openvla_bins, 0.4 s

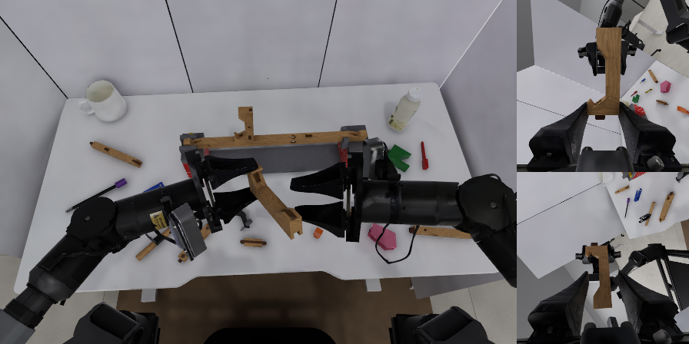R 61 37 462, -97 -1 25, 14 79 59, 46. L -11 12 491, 94 -29 16, 13 78 61, 48. Camera 834, -2 -44 -90

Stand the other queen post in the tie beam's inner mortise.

117 130 130 129 125 128 88 128 128 128 128 128 128 11
